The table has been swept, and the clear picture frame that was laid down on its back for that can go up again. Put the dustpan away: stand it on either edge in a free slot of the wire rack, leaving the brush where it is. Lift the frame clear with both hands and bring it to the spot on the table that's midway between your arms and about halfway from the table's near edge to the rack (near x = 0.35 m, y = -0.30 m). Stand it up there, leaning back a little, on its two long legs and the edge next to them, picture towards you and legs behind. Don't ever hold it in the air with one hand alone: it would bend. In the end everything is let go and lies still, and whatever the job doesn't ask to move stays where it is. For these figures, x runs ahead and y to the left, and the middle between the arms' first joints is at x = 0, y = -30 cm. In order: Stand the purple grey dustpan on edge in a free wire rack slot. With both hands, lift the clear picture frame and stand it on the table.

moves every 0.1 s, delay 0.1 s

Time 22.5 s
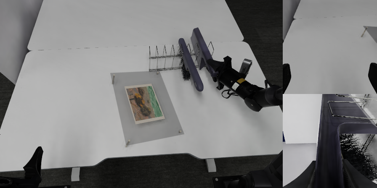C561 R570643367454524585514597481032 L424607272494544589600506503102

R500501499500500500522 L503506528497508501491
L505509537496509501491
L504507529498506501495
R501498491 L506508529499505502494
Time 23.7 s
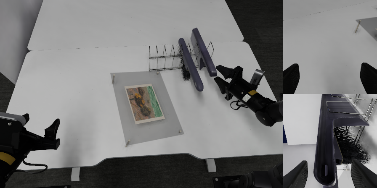C561 R575639352456523587512597480055 L429617297507553584598514484078

R490473469498504500500 L512513525499504504493
R484473473498506502500 L512513525500505503493
R481471476499508503500 L513513525500506503500
R486480484499506503500 L510509517500504501500
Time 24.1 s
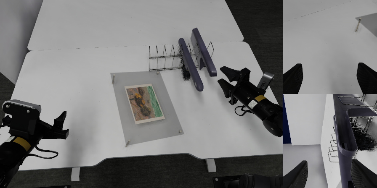C561 R572628343460523589511597480055 L432622305508555583596519479070

R482484487500505505495 L510508517500504501494
R474486487501504508495 L510510520499505501494
R466483485502504510500 L512511524499506501500
R477488489501504507500 L510505519500504500500
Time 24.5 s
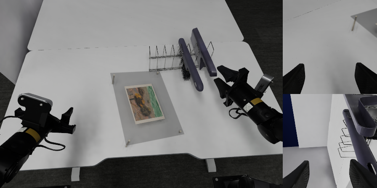C561 R564621338463518591504598482051 L435626311511557581594521473065

R476496489499502507500 L510503520501505500494
R470503487498500508500 L511505522501506500494
R462505484497499509500 L514507526501508500500
R475504488498500506500 L511504519501506499500
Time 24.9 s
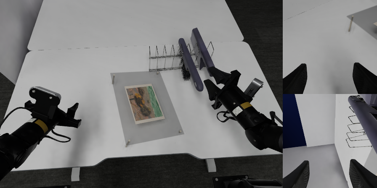C561 R554619335462515591494598481051 L438630317515559579592521467059

R477507486497499505500 L511504519500506498494
R473512483496498504500 L512506522500507498494
R466516478494496505500 L514509525499508497500
R478514485495498503500 L511505519500506498500
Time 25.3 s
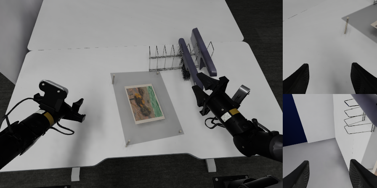C561 R544621330459516590488597477051 L441633323521560577589521460054

R480517483494498501500 L511505518500506497495
R477521479493497500500 L512508520500507497495
R473525474492496500500 L514510524499509496500
R483520481494498500500 L511506518500507497500
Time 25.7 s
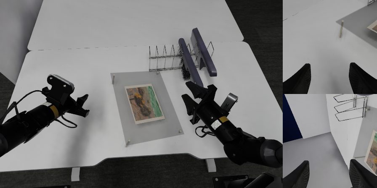C561 R536626324456520587486595471051 L444637329528561574586518453049

R484519479493498500495 L511507518500507496494
R481521475492497499495 L511509519499507496494
R478526470491495498500 L512511522499508496500
R487521479493497498500 L509507516499506497500
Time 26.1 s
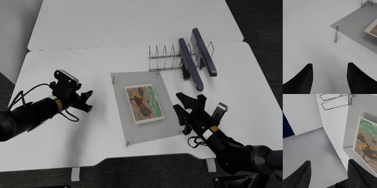C561 R528631316452527584486592463047 L447640335536561571582515445044

R486520479493498498500 L509508515500507497494
R482521475492498498500 L510510516499508496494
R478525471490498498500 L511513519499509496500
R485518480493500499500 L508508514499507497500
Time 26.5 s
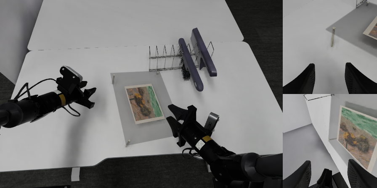C561 R523638308450534580490589455047 L450644340543561567578512438039

R483517481493501499500 L508508513500507497500
R481517480494501499500 L507509512500507497500
R481517480494501499500 L507510513499507497500
R485516483494502499500 L506508511499506497500
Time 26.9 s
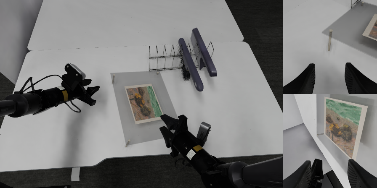C561 R517643302451540577491586450047 L452648345550560562573510432038

R488513486495501499500 L506506509499505497500
R489512487495501499500 L505505507500504498500
R491511489496501498500 L504504506500503498500
R493510490496501498500 L503503505
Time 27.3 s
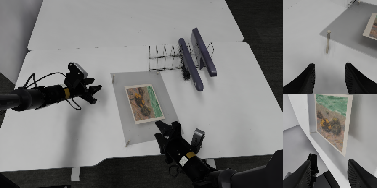C561 R513646298452543577491584447047 L453650347554560559569508428038

R494509491497500498500 L502502504500502498500
R494509492498500498500 L502502504
R494509492 L502502505500502499500
R494508492498500498500 L502502505500502499500
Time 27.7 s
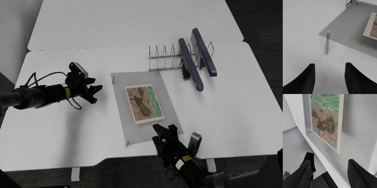C561 R511648296454545577491583445047 L454652348556559558567508427038

R496505494 L502501504
R498503496 L502500502
R499504497
R499504497
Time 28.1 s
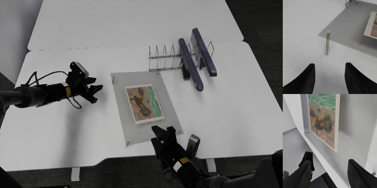C561 R510649295455546577490583445047 L454652349557560557566508426038

R499504496
R498504497
R499504497
R499502498
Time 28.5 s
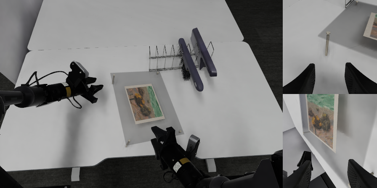C561 R510650294455546576491583445047 L455652349557559557566507425038

hold
hold
hold
hold
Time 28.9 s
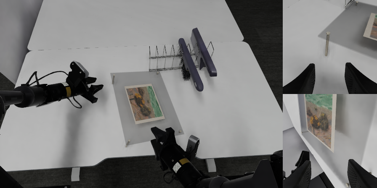C561 R510650294455547576492583444047 L455652349558559557566507425038

R500502491 L502506505500503500500
R499504482499501500500 L505513509500506500500
R493511477497503500500 L511521516501510499495
R488516477496506500500 L516527520501513500495
R490513484496505500500 L513520515501510500500
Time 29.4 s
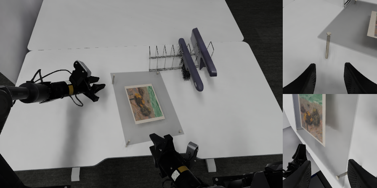C561 R508652288456549575493582443047 L457657353562558553561506421035

R489514500497505500500 L514518513501510500500
R488515513497503499500 L516516513501510500500
R488514517498503500500 L517514512501510500500
R489511517 L517513509501508500500
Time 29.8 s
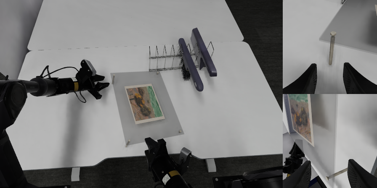C561 R504657287460552576490580440047 L460664359567557547553507415034

R490509515 L516511506500506500500
R492507513 L514509505500504500500
R493506511 L512507504500503500500
R494504509 L510505503
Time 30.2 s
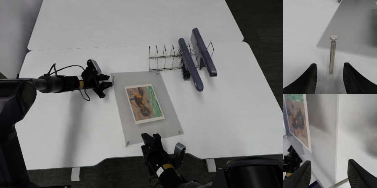C561 R501660291461552576490579440047 L464667362570557543548507413034

R495503507 L508503502
R495503506 L507503502
R495503507 L508504502
R496504508 L508504502
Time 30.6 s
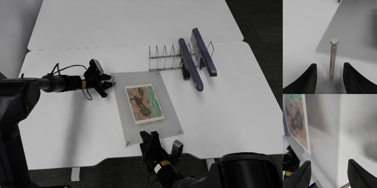C561 R500662294461552576490579440047 L466669363571557542547507412034

R496503507 L507504502
R497502504499499501495 L505502502500500501495
R498500502499499501495 L503501501500500501495
R499500501499499501491 L502501501500500501491
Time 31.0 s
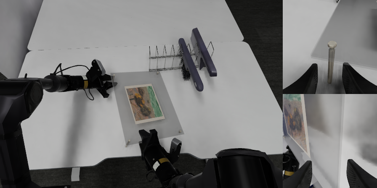C561 R499663296461553575490579440043 L468670364571557541546507411031

R499500501500500501491 L501501501500500501491
R499499501500500501491 L501501500500500501491
R499499501500500500491 L501501500500500501491
R499499501500500500491 L501501500500500501491
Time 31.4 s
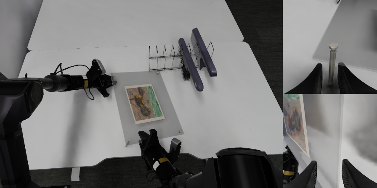C561 R499663296461553575490579439032 L468670364571557541546507412020

R499499500500500500491 L501501500500500501492
R499500499500499500491 L500501500500500501494
R499501499499499500491 L500500500500500500495
R500501499499500500495 L500500500500500500495
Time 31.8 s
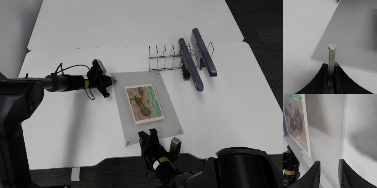C561 R499663296461552576490579440022 L468670364571557541546507412006

R500501499499500500495 L500500500500500500495
R499501499499500500495 L500500500500500500495
R500501499499500500505 L500500500500500500506
hold
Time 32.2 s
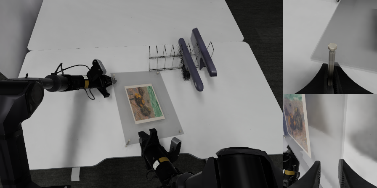C561 R499663296461552576490579440022 L468670364571557541546507412006

hold
hold
R492500496 L493500497
R485500494500499501500 L486500495
R475499493500498502500 L474500491
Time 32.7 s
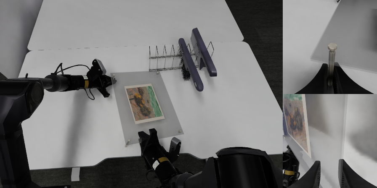C561 R498663296461553576490579440022 L468670364571557542546507412006

R468499490500496502500 L464499486500499500500
R475500492500496502500 L471499488
R480500497500494501500 L469499488499498499500
R483500501500493501500 L465498490499496499500
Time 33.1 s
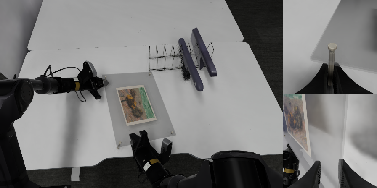C561 R490662294457552574492579439022 L458670362570558543548507413006

R486500501500494500500 L473498491499497499500
R490500509500490500500 L469498490499494499500
R494500518500487500500 L465498488499491499500
R497500516500489500500 L473498489499493498500
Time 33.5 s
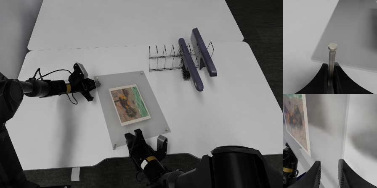C561 R486662295452553570497579439022 L450670360568558545552506415006

R504500523501487499500 L477498485498492497500
R511500531501485498500 L480498482498490497500
R519500539501482497500 L481498479498488496500
R524500541502482497500 L487498477498489495500
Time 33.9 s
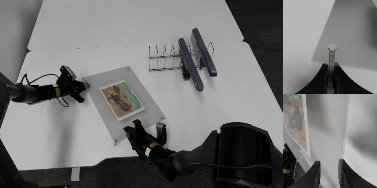C561 R486663303440554559512579440022 L436670358559559556566505425006

R519500528502488498500 L499497481498494495500
R520500525502489498500 L505497476498495494500
R523500528502488496500 L508498468498494494500
R519500522502490497500 L510497473499497495500
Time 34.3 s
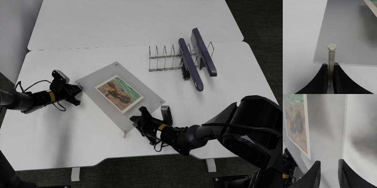C561 R492663313432555548525579444022 L430670353552559562575503434006

R517500517503491496500 L513497466499498494500
R515500513504492496500 L515498460498499493500
R512500510504494496500 L514497464499500494500
R509500508504495496500 L514497466499501494500
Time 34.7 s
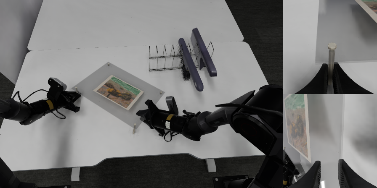C561 R498663318429557542534579450022 L429670345548558565581500441006

R507500506504496497500 L514497468499501494500
R506501505504496497500 L513497469500502494500
R506501505504496497500 L514497472500502495500
R504501504504496498500 L514497476500503495500
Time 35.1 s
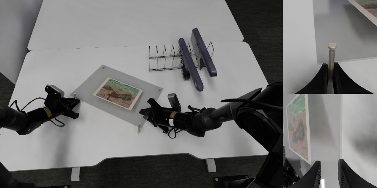C561 R501663319429558540539580453022 L429670338548558566582497443006

R502501503503497498500 L514498481500503496500
R502500505503497498500 L513498483500502496500
R503501507503496498500 L512498483499502496500
R504501508504495498500 L512498482499501496500
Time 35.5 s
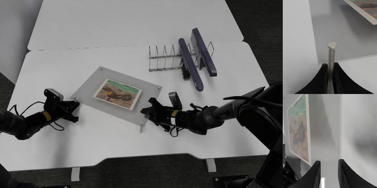C561 R502663320429558539540580455022 L429670335548557567583496444006

R504501508504495498500 L511498482499501496500
R503502507503495499500 L510498483500501496500
R501502505502497499500 L509498486500501497500
R499502502 L508498489500501497500
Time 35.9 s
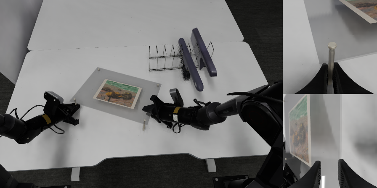C561 R504662322428558538543580459022 L430670332548556567583494445006

R499502501 L508498492500501497500
R498502501 L507498493500501497500
R498502501 L507498493500502497500
R498502501 L507498493500502497500
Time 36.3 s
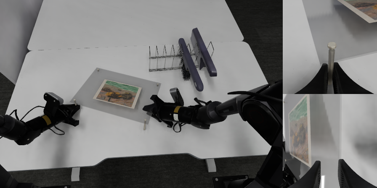C561 R504663323428559537544580460022 L431670331548556567583494445006

R498501501 L507498494
L507498495
L507498496
L507498497
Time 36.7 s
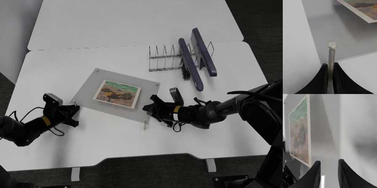C561 R504663323428558537545580460022 L430670330548556568584493446006

L507498498
R499501499 L507498498
R499501499 L503499499500501499528
L500500500500500500528
L498501502500500501517
